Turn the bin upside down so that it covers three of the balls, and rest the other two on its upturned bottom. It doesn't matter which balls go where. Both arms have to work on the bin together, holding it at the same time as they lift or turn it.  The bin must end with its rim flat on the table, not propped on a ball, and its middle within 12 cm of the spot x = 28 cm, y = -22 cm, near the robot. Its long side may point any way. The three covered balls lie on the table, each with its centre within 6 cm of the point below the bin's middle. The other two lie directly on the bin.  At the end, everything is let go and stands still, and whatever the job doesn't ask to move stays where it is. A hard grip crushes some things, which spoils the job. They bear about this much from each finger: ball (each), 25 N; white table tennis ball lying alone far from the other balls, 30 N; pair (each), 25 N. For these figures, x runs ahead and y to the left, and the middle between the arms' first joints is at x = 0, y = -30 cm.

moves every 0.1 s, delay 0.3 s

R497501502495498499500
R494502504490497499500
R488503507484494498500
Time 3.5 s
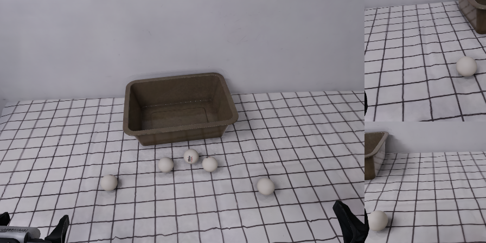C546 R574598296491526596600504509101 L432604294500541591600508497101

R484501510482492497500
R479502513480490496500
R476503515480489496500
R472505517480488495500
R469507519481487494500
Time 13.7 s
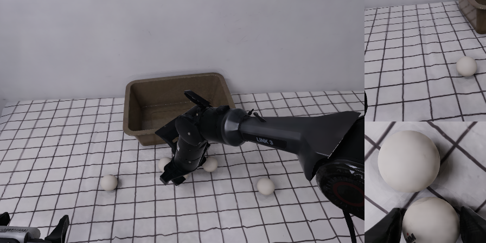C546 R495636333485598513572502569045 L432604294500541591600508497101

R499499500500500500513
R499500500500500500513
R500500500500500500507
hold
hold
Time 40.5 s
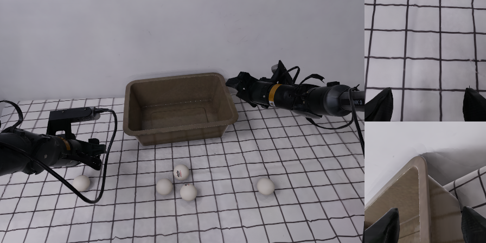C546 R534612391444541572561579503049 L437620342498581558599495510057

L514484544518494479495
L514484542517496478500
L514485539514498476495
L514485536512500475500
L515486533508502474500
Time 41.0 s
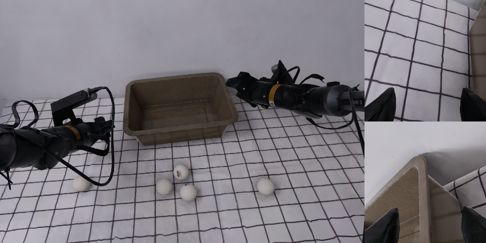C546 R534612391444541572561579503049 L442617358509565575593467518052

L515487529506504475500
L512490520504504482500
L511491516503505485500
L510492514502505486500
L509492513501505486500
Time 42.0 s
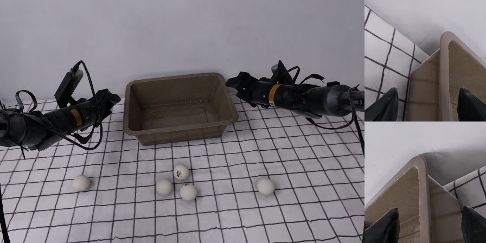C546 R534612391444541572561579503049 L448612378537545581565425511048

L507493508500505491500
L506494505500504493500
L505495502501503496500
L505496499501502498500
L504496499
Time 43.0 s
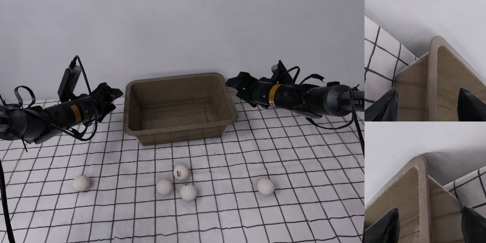C546 R534612391444541572561579503049 L450611381545541579557418510048

hold
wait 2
R494502506500500500495 L504503507500500500495
R488504512500500500495 L508506515500500500495
R485506516500500501494 L511509520500500501494
R485509515499500500494 L512512520499500501494
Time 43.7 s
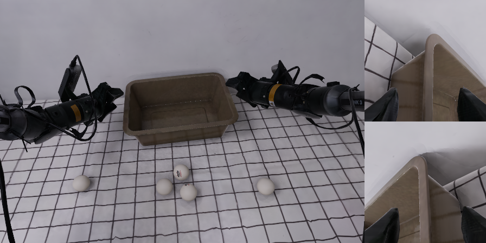C546 R534612391444541572561579503048 L450611381546540579556418508047

R487510513498501500494 L509512517499499501494
R491509511498501500494 L507511515499498500494
R494507508498501500494 L504509511499498500494
R495505506499501500494 L504507509499498501494
R495505506499501500494 L505506508499499501494
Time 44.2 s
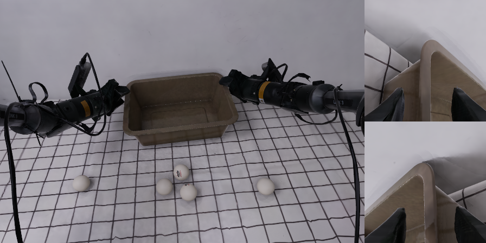C546 R529614397443539572561579505037 L454613388548539579556418506038

R494505506499501499494 L506506508499499501494
R493505505499502500494 L506507508499499501494
R494505505499502500494 L506507508499498501494
R496504503499501500494 L503506506498498501494
R499502503499501500494 L501505504499499501494
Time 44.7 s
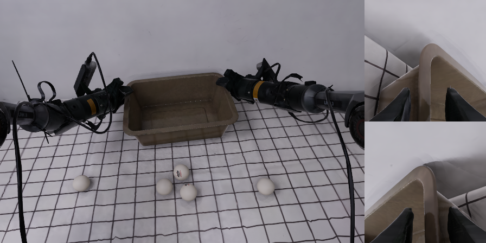C546 R526616400443539572561579505026 L456614391548539579556418506027

R500501502499502500494 L500504503499499501494
R500500501499502500494 L501503502499499501494
R500500500499501500494 L501502502499499501494
R499500500499501500495 L501501502500500500494
R500500500499501500495 L502501501500500500495
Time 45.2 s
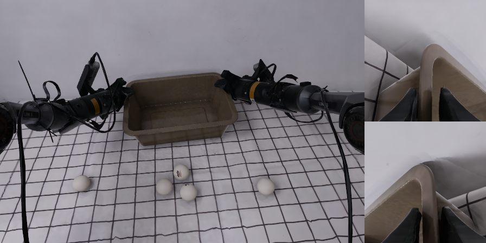C546 R525617401443540572561579504015 L457616392547540579556418508017

R500500500499501500495 L502501500500500500495
R500500500499501501507 L502500500500500500495
L502500500500500500495
L502500500500500500495
L502500500500500500507
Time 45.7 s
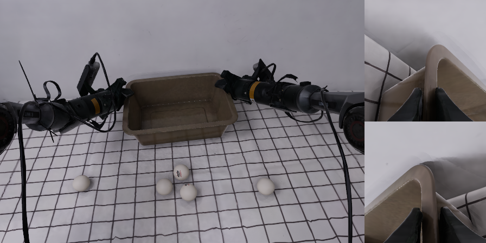C546 R525617401444541572562578505014 L457616393546540579557418509010

hold
hold
hold
hold
hold
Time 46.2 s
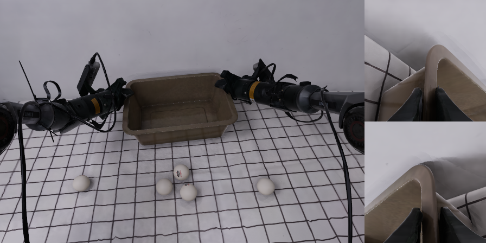C546 R525617401444541572562578505014 L457616393546540579557418509010

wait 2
R500494498501499501500 L502494498502502501500
R500488496503497501500 L502488496504504501500
R502474491508493501500 L503475491509508504500
R503461486513490501500 L503461486513512506500
R500454482518486500500 L503457485517515508500
R499452482521485499500 L502460486519517508500
R499457482522486498507 L501469488519518510500
R499463482522487496500 L501475489518518512500
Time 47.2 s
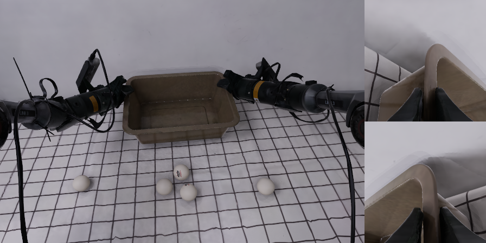C546 R526614399441538571562578510012 L458610391550536579560420499010

R499466481522488494500 L502477491518518513500
R498468481522489493500 L502476492519519514500
R497472479523489490500 L502480491519519514500
R496476477523490489500 L501487489519519515500
R495484473522489487500 L500497484517518516500
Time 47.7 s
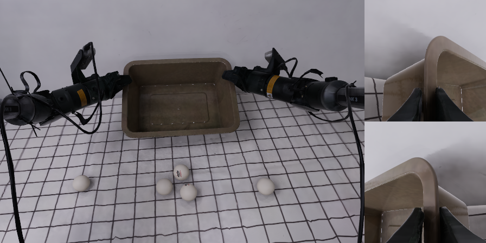C546 R528602393433526569562571534012 L460599388562526574565430470011

R493489470521489486500 L500504480516517518500
R492492465521487485500 L499508473515516519500
R492497462520486483500 L500510467515516521500
R493502459519485481500 L501511459514516523500
R494506457518485480500 L502512454514516525507
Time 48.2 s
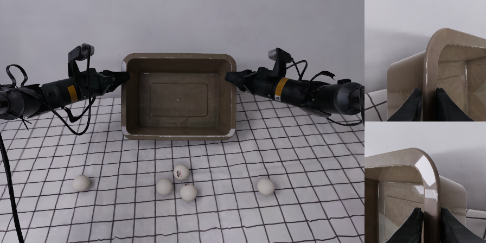C546 R528598385429522567567552553012 L460595385573523565566450444011

R495503453518485479500 L501508452515516525500
R495501451518485478500 L500504451515516525500
R495499449518486477500 L499499451517514522500
R495498448519487477500 L497495452518512520500
R495500448520488477500 L497498451520511519500
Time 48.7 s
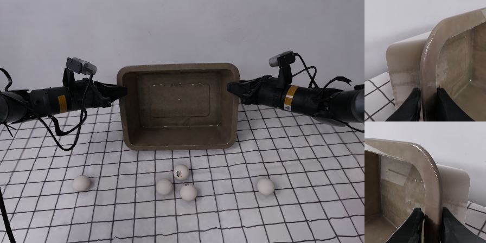C546 R528597372425525562567526570012 L461597371576533556564478427012

R494504448519489476500 L496501451520510519500
R494508450519490475500 L496506452520509519500
R494512451518490475500 L496509454519509519500
R494516454517489475500 L496513457518509519507
R495519455516488475500 L496516458518509519500
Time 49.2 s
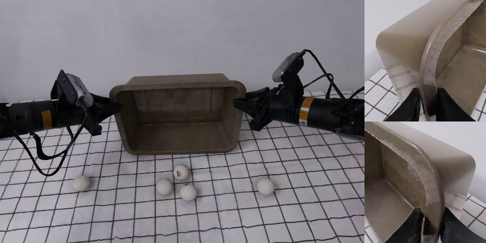C546 R529593355428533561562493578013 L460594354574537556556511418013

R495522458516486475507 L496518461517510519500
R495524459517485475500 L495520464516510519500
R495526461517483476500 L495522466516511519500
R495527462517482476500 L495524467515511519500
R496529464516481476500 L495525468514511519500
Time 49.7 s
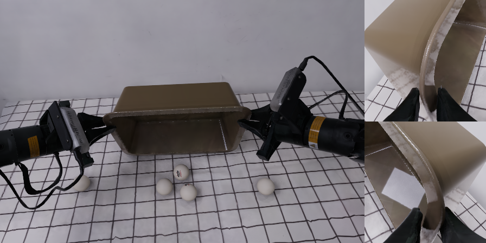C546 R529594341433539563551463578015 L460595339572538558543541420014

R496530464516481476507 L496524469513511517500
R496529465516481478500 L497522471513511516507
R496524468516481481507 L498520472513512515500
R496521472516481483500 L499519473513513515500
R496518474516482485500 L499518473514513515500
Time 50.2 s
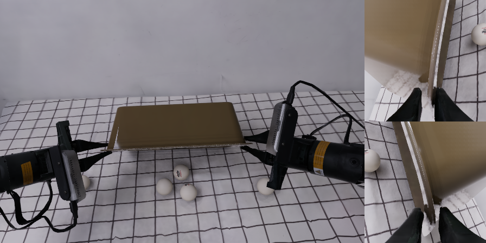C546 R530603329435547559523437574013 L458603328570543557519566427011

R495517476516482486507 L499519475513513515507
R495518477515482487500 L499521476513513515500
R495519478514481488500 L498523478512513515500
R495521479513480488507 L499525478511514514507
R494523480512479488500 L499526480510514514500
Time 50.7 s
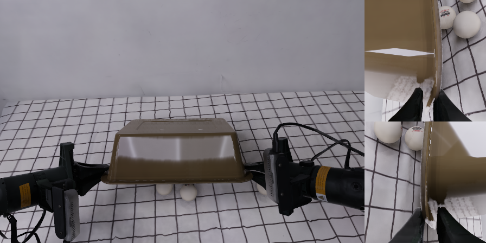C546 R530612320436554554489423563009 L457611320569548554490580441009

R495524481510478488500 L499527480509515514500
R495526481507478489514 L500526482507515512514
R496526481505479490500 L500525483505514510500
R497522483503481492496 L500522484502511508496
R496515488503484495494 L501518486501509506494
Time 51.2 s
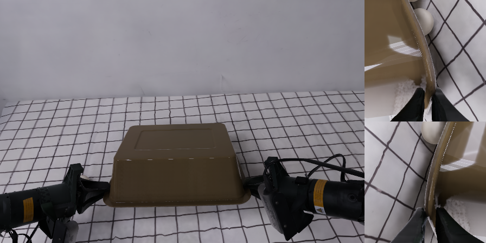C546 R530620315434559547461420545010 L456620314568555549461583461009

R496511491502487497495 L501516487499507504495
R497509494502489499500 L502514489498506503500
R497507495501491499500 L501512490498505503500
R497506496501491499500 L501510491499505502500
R496506496501492499500 L500510492499504502500
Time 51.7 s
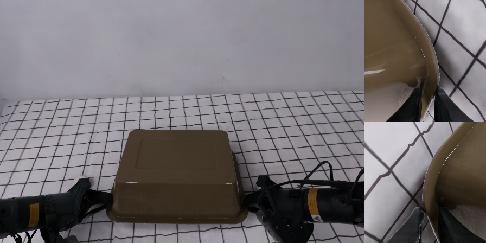C546 R530629310434566535443425534011 L455628311567561543446579473010

R497507496501492499500 L501510493499504502500
R497505496501494500500 L501507494499503501500
R497502497501495501500 L501504495
R497500497501496502500 L501501496
R497500497501496502500 L501501496
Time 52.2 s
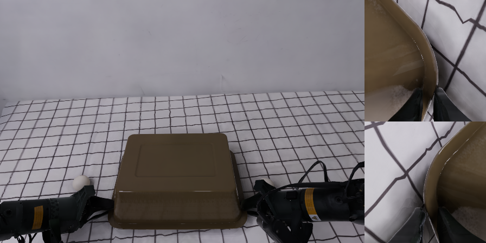C546 R530632309434569530438427530010 L455632310566564538440576476009

R497499497501497502500 L501500496
R497499497501497502500 L501500496
R497498498501497502500 L500500497
R497498498 L500500497
R497499498 L501499497
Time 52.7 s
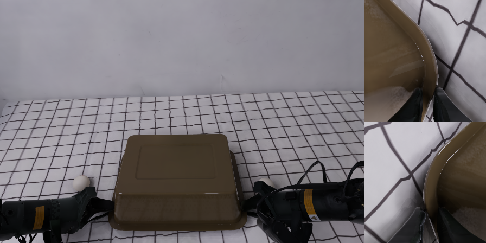C546 R530633309433569529437428529010 L455632309566565538439576477009

R498499499 L502499497
L502499498
L501499499
L501499499
L501499499
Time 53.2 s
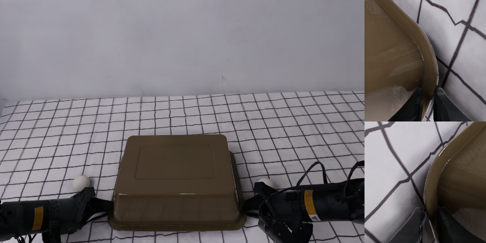C546 R530633308432568528438426527010 L455632309566565538439576477009

hold
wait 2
R503500500499502500505 L498500499499498500506
R507500500499503500505 L494500500499496500506
R512499500499505500508 L489499500499494500509
R516499499499507499506 L484498502500492500506
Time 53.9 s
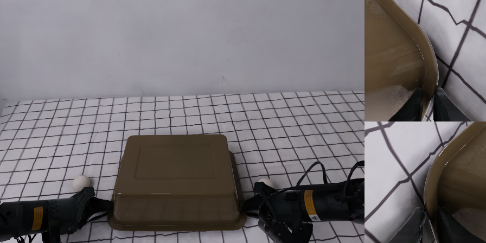C546 R530633308432568528438426527011 L455632309566564538440576476010

R521494499501509499509 L478493503504490503509
R524488500503510499507 L474487504507488506507
R521485499506510497500 L478484502509489510500
R517484498509509495500 L482484502511491513500
R514487498510510490500 L485487502512491517500
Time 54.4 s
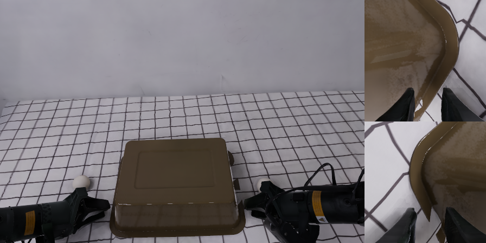C546 R533631308432566532440425529024 L452630308565563543445578471023

R514489500511511486500 L483492502513490522500
R516489502509514485500 L482493504513489525500
R518488504506517485500 L482492504513489526500
R519489507500520487509 L478488509510486524500
R519491509494522488509 L474485513508483523500
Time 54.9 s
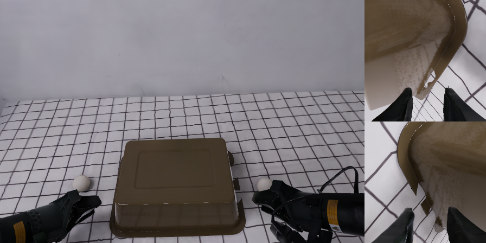C546 R536622308441565548438426524026 L449623307551562560436574478025

R518492514492524490511 L472487517499479516512
R517492515491524492507 L472489519492476510512
R516494515491524493509 L475490521488474505513
R515496514490524493506 L478491520487474503508
R514500512488524493507 L480494517486473503510
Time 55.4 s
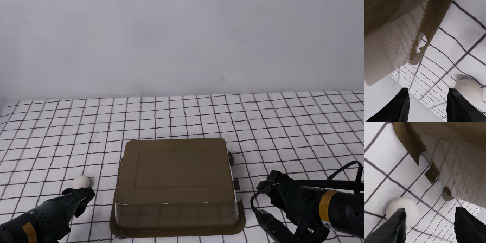C546 R540618311464573558433436538039 L444619311523565572423557473033

R514502510487523493505 L481497515485473503507
R513503508485522495506 L481498513485473502508
R513503507484521496500 L482498511485474501505
R512505505483519497506 L485499509484475499506
R512506504483518497500 L487500507483477497500
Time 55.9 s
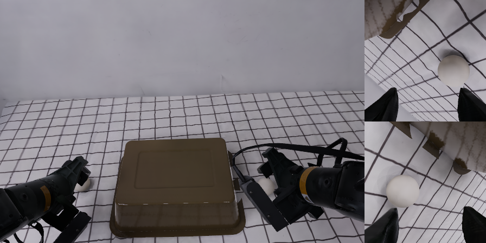C546 R542615317485581556444446563051 L439616319499577564435548441050

R512507502482518498505 L489501504482479495506
R511508501481517499500 L490502503481480494500
R510509499480516500505 L491504501481480492505
R508510497479514501500 L493506499481481491500
R507510494478513502500 L495507496480482489500
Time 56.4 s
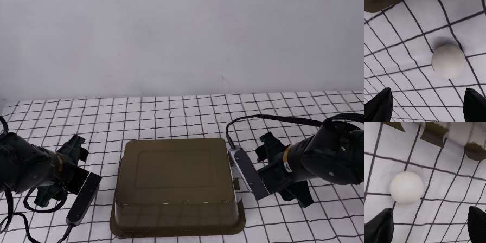C546 R544616321497591541461461583059 L436616324487588546459537417059

R506510493478513503500 L497507495480484488500
R506507492484509502500 L499504494485490491500
R505507492488506500500 L500504493488494494500
R505507492490504499500 L500504494490496496500
R505507493490503499500 L500504494491496496500
